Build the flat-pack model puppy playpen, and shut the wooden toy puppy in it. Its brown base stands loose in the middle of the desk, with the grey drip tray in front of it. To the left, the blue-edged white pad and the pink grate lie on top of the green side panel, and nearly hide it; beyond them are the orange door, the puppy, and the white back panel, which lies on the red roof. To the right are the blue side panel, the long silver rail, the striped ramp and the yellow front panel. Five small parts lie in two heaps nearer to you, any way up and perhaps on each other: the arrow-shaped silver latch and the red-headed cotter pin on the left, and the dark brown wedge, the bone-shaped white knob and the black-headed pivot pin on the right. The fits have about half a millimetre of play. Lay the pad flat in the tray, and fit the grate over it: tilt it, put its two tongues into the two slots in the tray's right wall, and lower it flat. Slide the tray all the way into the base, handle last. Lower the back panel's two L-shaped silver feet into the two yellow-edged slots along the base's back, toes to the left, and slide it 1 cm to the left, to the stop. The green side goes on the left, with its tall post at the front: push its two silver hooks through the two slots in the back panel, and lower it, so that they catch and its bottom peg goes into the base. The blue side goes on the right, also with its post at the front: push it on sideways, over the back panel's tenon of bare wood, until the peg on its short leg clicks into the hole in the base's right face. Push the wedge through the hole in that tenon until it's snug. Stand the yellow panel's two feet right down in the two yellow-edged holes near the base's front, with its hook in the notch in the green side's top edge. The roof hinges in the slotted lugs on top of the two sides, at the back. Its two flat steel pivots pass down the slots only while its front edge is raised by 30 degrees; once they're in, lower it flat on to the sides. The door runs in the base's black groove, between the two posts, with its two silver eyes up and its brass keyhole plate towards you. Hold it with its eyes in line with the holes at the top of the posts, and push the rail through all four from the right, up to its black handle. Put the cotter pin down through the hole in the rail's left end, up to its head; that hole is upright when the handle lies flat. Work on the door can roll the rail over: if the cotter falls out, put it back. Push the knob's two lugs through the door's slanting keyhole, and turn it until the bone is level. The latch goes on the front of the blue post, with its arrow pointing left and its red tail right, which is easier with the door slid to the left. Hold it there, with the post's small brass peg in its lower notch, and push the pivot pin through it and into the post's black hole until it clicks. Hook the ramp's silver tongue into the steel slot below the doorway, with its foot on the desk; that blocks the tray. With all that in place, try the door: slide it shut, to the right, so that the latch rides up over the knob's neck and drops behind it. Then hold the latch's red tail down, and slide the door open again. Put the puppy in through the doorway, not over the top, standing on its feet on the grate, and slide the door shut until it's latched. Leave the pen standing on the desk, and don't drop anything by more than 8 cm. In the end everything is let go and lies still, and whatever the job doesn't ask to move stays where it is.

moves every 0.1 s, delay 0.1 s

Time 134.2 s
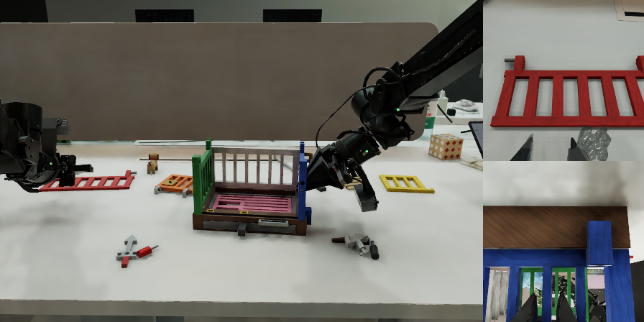C519 R524572415422563507490500400017 L406578445494551586600502506025

R513496500
R521488499
R525483492505497496500
R524481486510493494500
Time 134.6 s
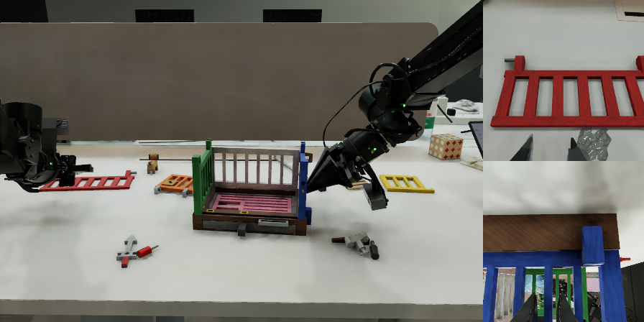C519 R529570415424565507490499401017 L406578445494551586600502506025

R517490480518486489500
R513499478523481485500
R510503480527477482500
R508502483528476482500
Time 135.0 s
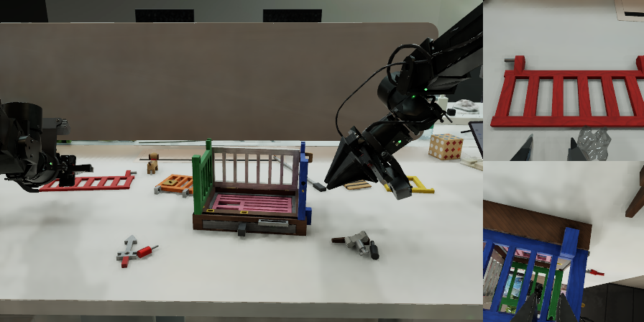C519 R536567408431572509508521403017 L406578445494551586600502506025

R508501485527475482505
R509501487526475481505
R509501487526474481500
R508501488525474480500
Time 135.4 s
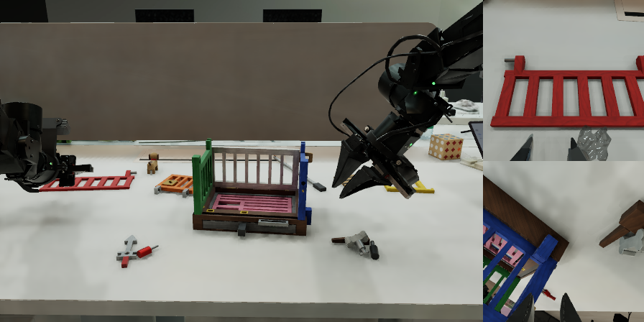C519 R539568403441580514539542418021 L406578445494551586600502506025

R508500488524474480500
R509500489523474480500
R509501489522473479500
R509501489522473478500
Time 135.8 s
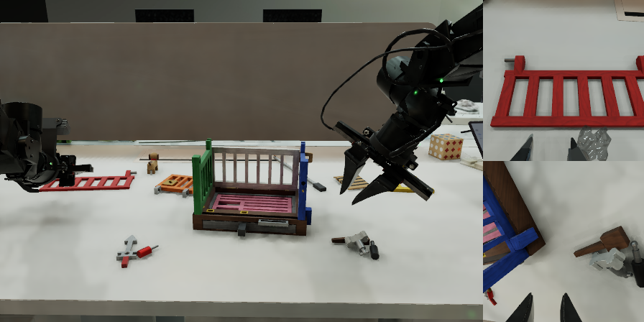C519 R543568398456587522575549455021 L406578445494551586600502506025

R509500488521472478505
R510500488520473478505
R510500487519473477505
R510500486518473476500
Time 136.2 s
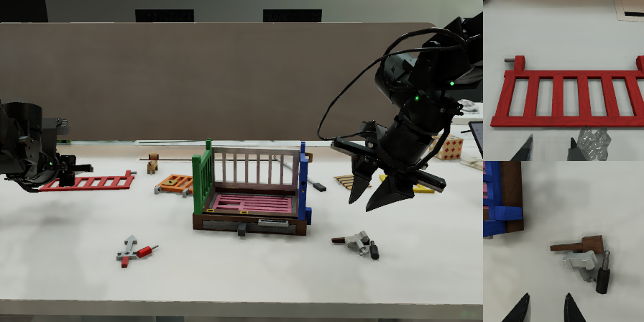C519 R545568394468590529593536490026 L406578445494551586600502506025

R512500483518473475500
R513500479517473475500
R509499488511483483500
R504498499505493492500
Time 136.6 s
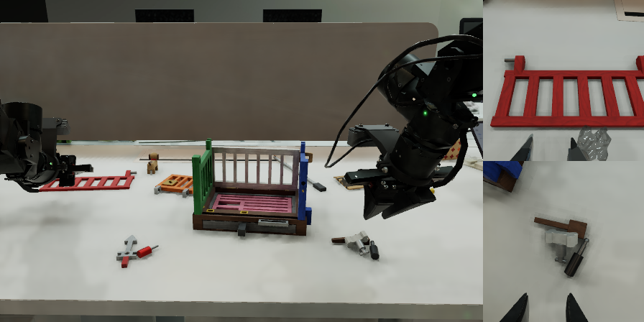C519 R548567386482590540596507529028 L406578445494551586600502506025

R502499504502498498500
R501499503
R501499503
R500499503
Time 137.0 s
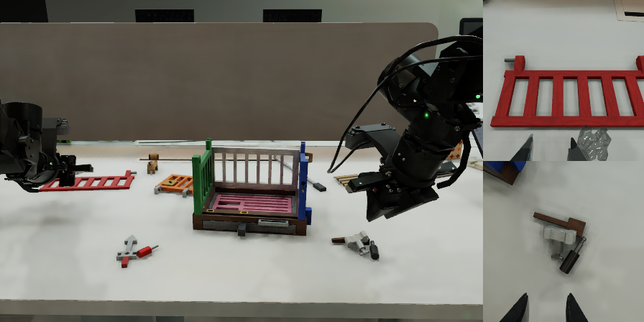C519 R549567385484590542593500536028 L406578445494551586600502506025

R501499502
hold
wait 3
R501501504497513505500
R501502507494526511500
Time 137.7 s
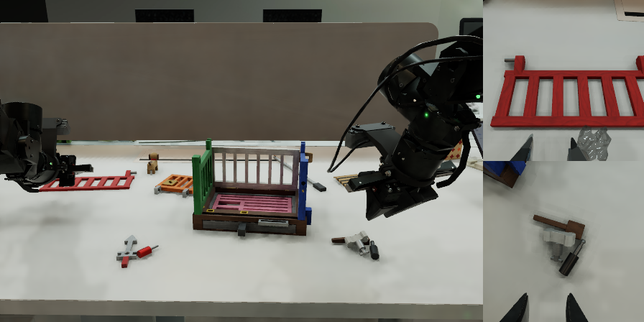C519 R549567386484589542594501535028 L406578445494551586600502506025

R501503508493534514500
R502503506492535515500
R502503505492536515500
R501502504491536515500
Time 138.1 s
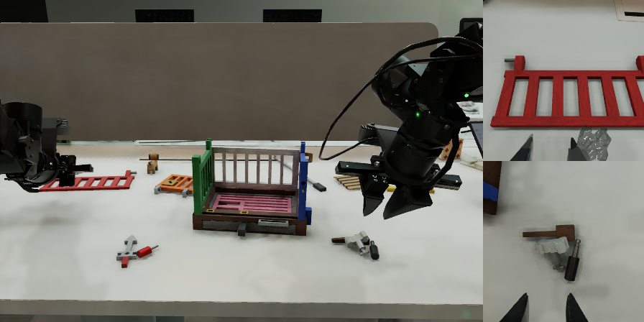C519 R549568388486590540598517497028 L406578445494551586600502506025

R501502504492536515500
R502503503492536514500
R502503503492536514495
R502503504492537513495
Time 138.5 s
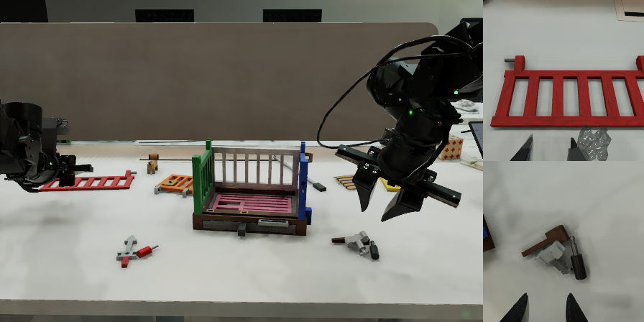C519 R550569389487592537583531454027 L406578445494551586600502506025

R502503504492537513500
R503503504493537512500
R503503505493537512500
R503504506493538512500
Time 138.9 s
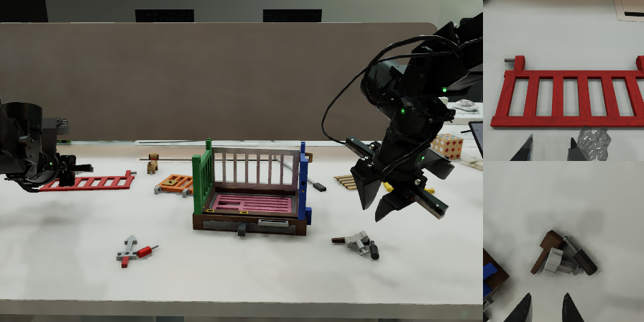C519 R549571390489593535549536421024 L406578445494551586600502506025

R503503503495525507500
R503502500497512503500
R502500499499503500500
R502501498
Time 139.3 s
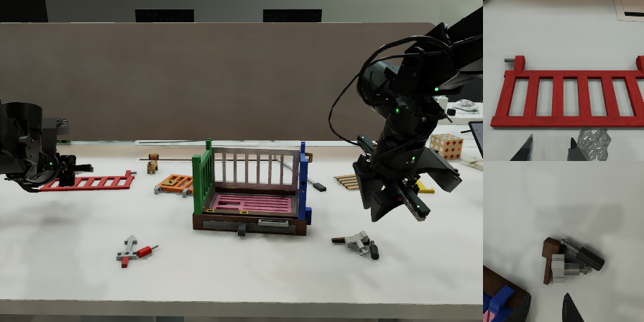C519 R549571391490594533524535409024 L406578445494551586600502506025

R502501498
R502501498
R501501498
hold
hold
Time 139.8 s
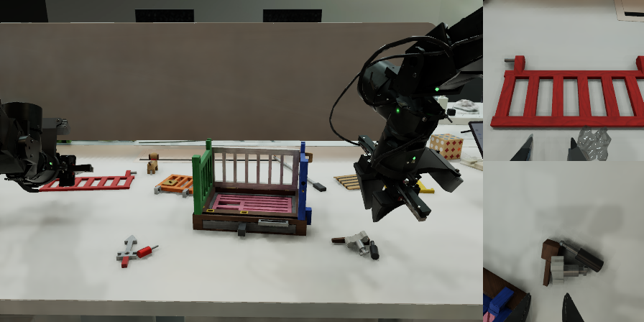C519 R550572391490594533523534409024 L406578445494551586600502506025

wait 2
R500509502
R499516504
R498519506
R498513506
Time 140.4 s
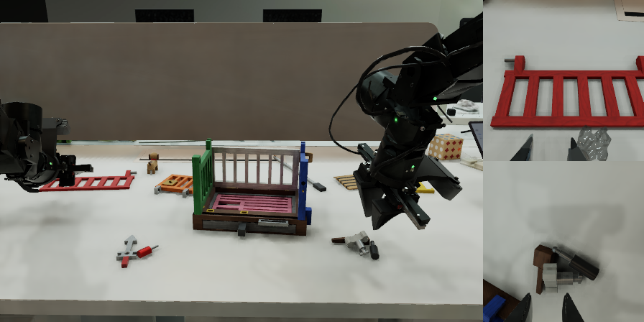C519 R550576391491594532523533409024 L406578445494551586600502506025

R498510506502500501500
R498509506
R498509506
R498508505
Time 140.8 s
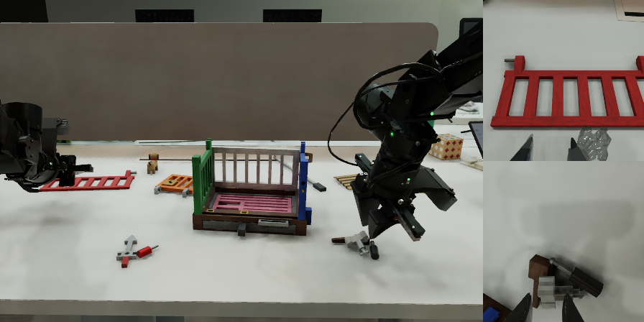C519 R549580392491594533523534409024 L406578445494551586600502506025

R498506504
R498506504
R498507504
R498506503
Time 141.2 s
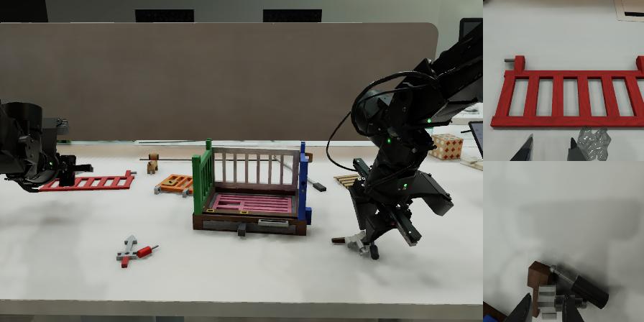C519 R549582393491594533523534409024 L406578445494551586600502506025

R499503503
R499500502
R499500502
R498500501
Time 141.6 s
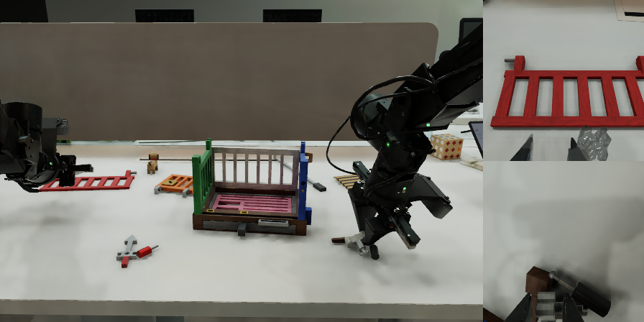C519 R549583393491594533523534409024 L406578445494551586600502506025

R498500501501499500477
R499500501501499500477
R500500501500499500489
R500500500500499500489
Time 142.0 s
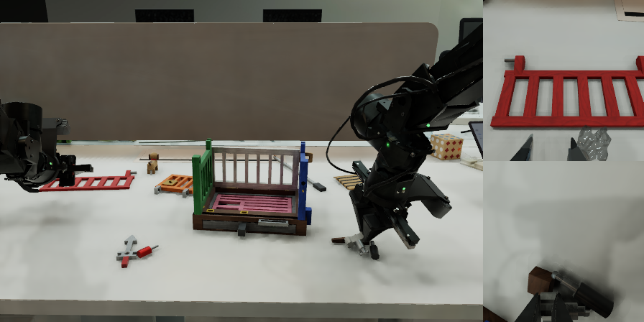C519 R549583394490594534523535409012 L406578445494551586600502506025

R499500500500500500489
hold
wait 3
R503490498499497499490
R505479496499494497490
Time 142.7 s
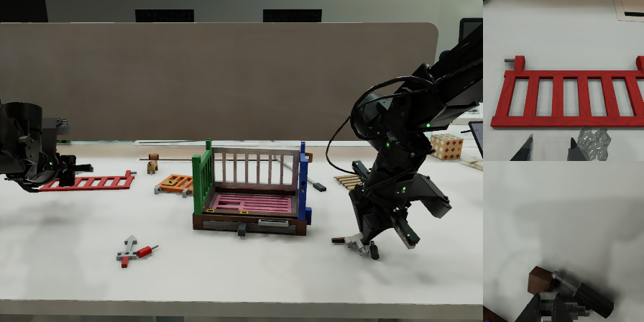C519 R549583394490594533524535409012 L406578445494551586600502506025

R511478488498481492490
R516485482497471487490
R514492478495464484490
R509493479495462483490
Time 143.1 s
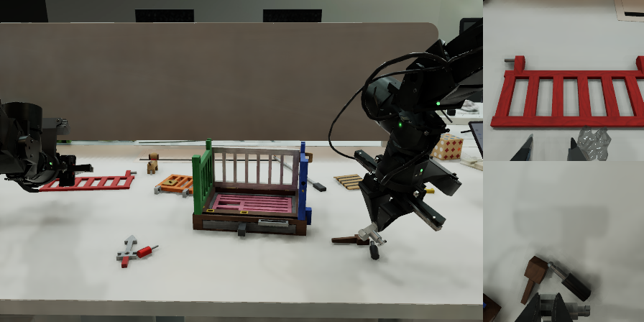C519 R554576391493596529548529417012 L406578445494551586600502506025

R504493481495462484490
R502493483495462485490
R500494484494461485490
R499495484494461486490
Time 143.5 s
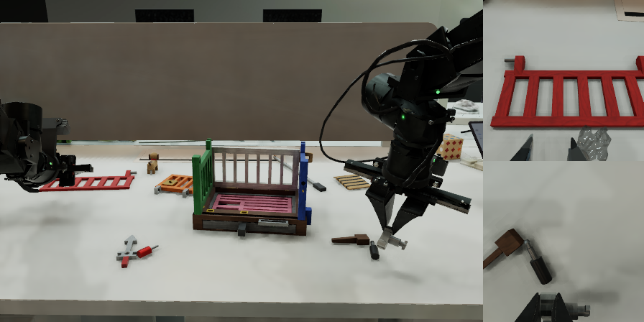C519 R555574386499598521584512447012 L406578445494551586600502506025

R497496485493462486490
R496497485492462487490
R495498486492462487490
R495498486492462488490
